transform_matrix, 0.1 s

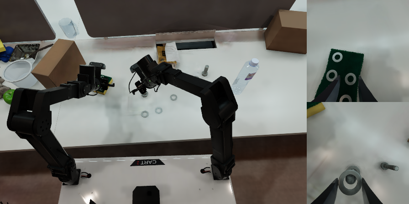R 389 0 91, 40 29 -87, 60 -80 0, 36. L 448 213 56, 67 -14 -73, -20 -98 0, 27. Camera -130 -44 832, 50 0 -87, -3 -100 -2
right matrix: 0.694 0.601 0.397 0.389 0.525 -0.799 0.294 0.000 0.494 0.004 -0.870 0.091; gripper: 0.036
left matrix: 0.710 -0.203 0.675 0.448 -0.149 -0.979 -0.138 0.213 0.688 -0.002 -0.725 0.056; gripper: 0.027

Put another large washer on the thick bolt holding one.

right matrix: 0.693 0.601 0.397 0.389 0.524 -0.799 0.295 -0.001 0.495 0.004 -0.869 0.087; gripper: 0.000
left matrix: 0.711 -0.202 0.674 0.448 -0.149 -0.979 -0.137 0.213 0.688 -0.003 -0.726 0.057
